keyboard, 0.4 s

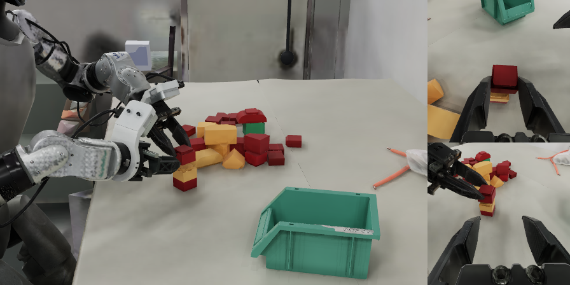R -87 420 902, 53 38 76, 81 1 -58, 51. L -61 439 999, 60 51 -62, -72 0 -69, 31. Camera 516, 0 39 92, 100 0 0

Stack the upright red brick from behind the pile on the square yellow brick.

L> f2 x31
